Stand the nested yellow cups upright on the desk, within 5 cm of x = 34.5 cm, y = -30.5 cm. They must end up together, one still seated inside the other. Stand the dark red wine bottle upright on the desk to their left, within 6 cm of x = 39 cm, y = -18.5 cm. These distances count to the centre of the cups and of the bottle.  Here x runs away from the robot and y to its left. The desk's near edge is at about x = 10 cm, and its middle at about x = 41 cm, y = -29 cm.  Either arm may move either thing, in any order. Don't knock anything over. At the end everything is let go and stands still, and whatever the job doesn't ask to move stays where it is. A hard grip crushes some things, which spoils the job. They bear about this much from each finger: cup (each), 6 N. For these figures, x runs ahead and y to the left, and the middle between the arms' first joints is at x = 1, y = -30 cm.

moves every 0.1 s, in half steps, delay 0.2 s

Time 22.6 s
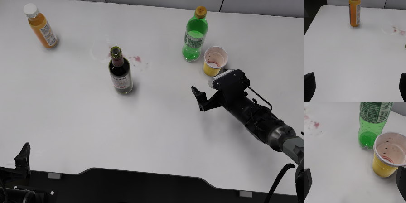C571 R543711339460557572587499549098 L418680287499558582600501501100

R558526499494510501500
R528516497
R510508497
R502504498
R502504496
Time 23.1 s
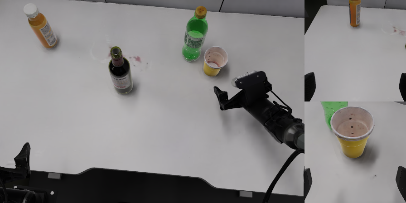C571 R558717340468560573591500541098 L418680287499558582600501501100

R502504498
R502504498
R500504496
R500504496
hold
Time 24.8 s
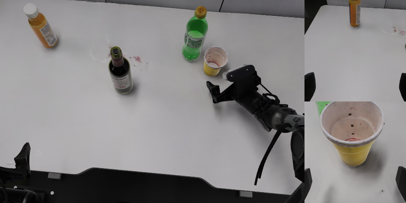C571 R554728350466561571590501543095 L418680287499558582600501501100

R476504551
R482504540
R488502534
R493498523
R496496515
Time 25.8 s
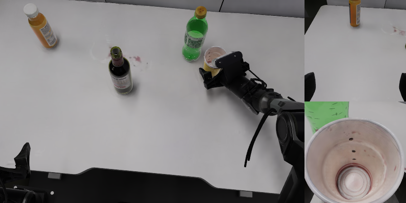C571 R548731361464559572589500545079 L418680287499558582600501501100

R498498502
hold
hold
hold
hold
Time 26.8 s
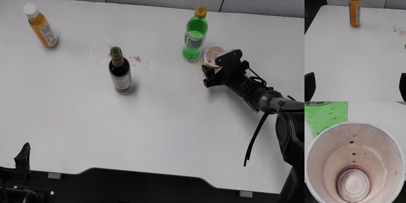C571 R548730362464560571589500545063 L418680287499558582600501501100

R500458502
R500474500
R500484502
R500490502
R500490502
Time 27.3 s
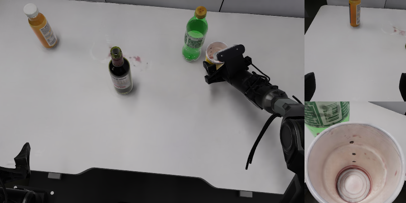C571 R548724362464560571589500545063 L418680287499558582600501501100

R500490502
R500490502
R500492502
R500494500
hold
hold
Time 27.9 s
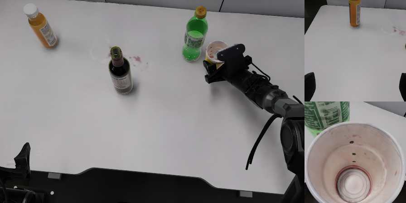C571 R548723362464560572589500545063 L418680287499558582600501501100

hold
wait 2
R503498488
R504496477500502500500
R510488445500506500500
R515484418500508502500
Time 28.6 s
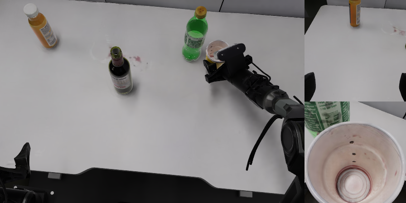C571 R548722362464559572589500545063 L418680287499558582600501501100

R510474390500508502500
R500468377502506502500
R461468386502498502500
R425472402502490502500
R391482440502482502500
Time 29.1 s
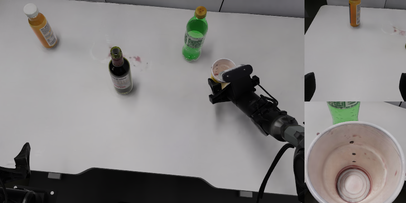C571 R549717342467560573591499542063 L418680287499558582600501501100

R374494470500478500500
R368504491498480500500
R364504505498480500500
R382524509498486500500
R400542509498490498500
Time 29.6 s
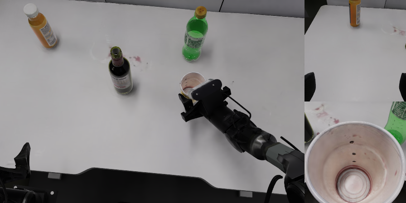C571 R524712332456558568584500555063 L418680287499558582600501501100

R430564508
R449574508
R469560508
R481546508
R491532509
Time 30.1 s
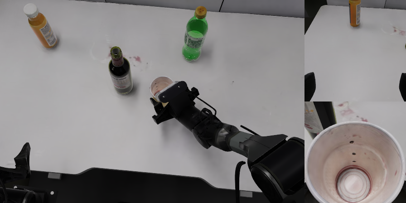C571 R507723333452560564580500560063 L418680287499558582600501501100

R495528509
R497526506
R499524506
R499516506
R501508506
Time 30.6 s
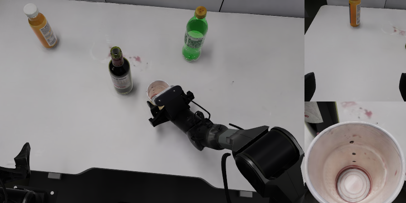C571 R505729333452560564580500560063 L418680287499558582600501501100

R501504506
R500504504
R500504504
R500504504
R500504504
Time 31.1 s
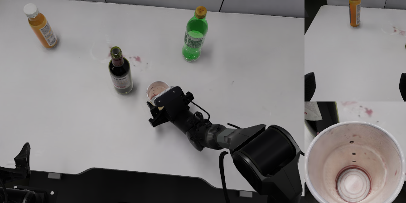C571 R505730333452560564580500560063 L418680287499558582600501501100

hold
hold
hold
hold
R500500500500500500521
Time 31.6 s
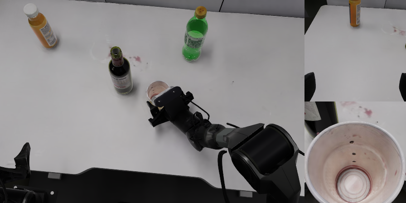C571 R505731334452559565580500560063 L418680287499558582600501501100

R500500500500500500521
R500500500500500500511
hold
hold
hold
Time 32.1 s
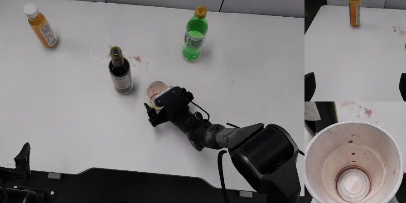C571 R505731334452559565580500560083 L418680287499558582600501501100

R505494493500500500516
R510488485500500500516
R526472465500500500508
R540456445
R552436428
R561426417
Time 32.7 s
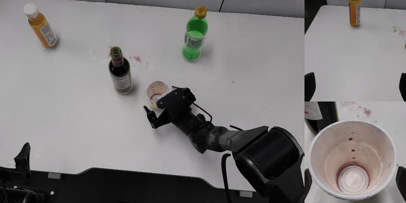C571 R507728331452559565580499560098 L418680287499558582600501501100

R558428421
R551434430
R536454448
R526470463
R515490476494498497500
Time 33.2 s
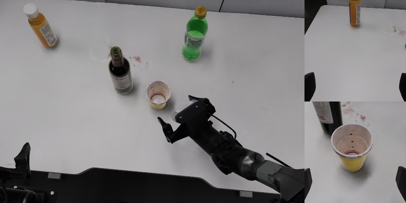C571 R516711318451556567580499559098 L418680287499558582600501501100

R510502483
R507508487
R505508489
R505506489
R505506489
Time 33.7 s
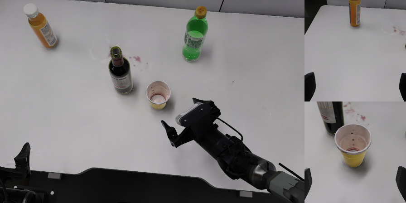C571 R518708315451558566580500560098 L418680287499558582600501501100

R505506491
R503504494
hold
hold
hold
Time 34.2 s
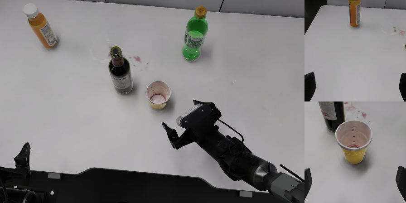C571 R519709314451559565580500560098 L418680287499558582600501501100

hold
hold
hold
hold
hold
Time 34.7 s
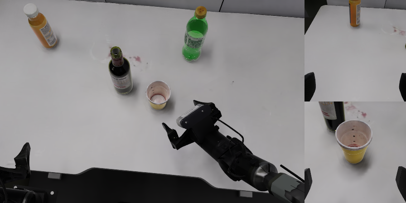C571 R519709313451559564580500560098 L418680287499558582600501501100

hold
hold
hold
hold
hold
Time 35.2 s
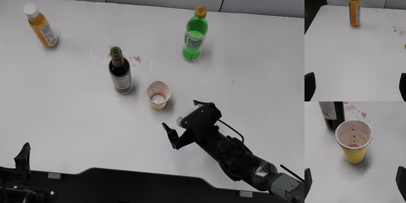C571 R519709313451559564580500560098 L418680287499558582600501501100

hold
hold
hold
hold
hold
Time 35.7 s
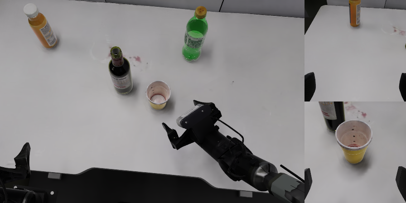C571 R519709313451559564580500560098 L418680287499558582600501501100

done
